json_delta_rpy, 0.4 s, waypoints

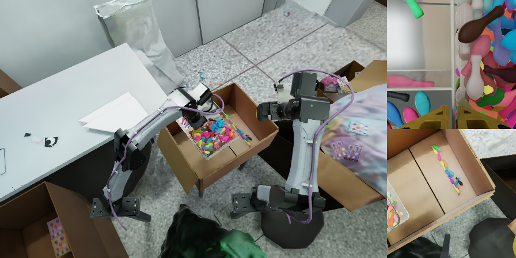R 271 -345 327, 49 2 -87, 3 -100 -1, 92. L 322 -66 175, 17 -22 -96, -83 -56 -2, 2. Camera -127 -48 988, 46 0 -89, -3 -100 -2

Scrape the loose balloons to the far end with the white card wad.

{"right": {"position": {"x": 1.6, "y": -0.6, "z": -2.7}, "rotation": {"roll": 0.0, "pitch": 0.3, "yaw": -0.2}, "grip": 1.00}, "left": {"position": {"x": -7.6, "y": -7.9, "z": -1.2}, "rotation": {"roll": 0.7, "pitch": 1.2, "yaw": -2.9}, "grip": 0.00}}
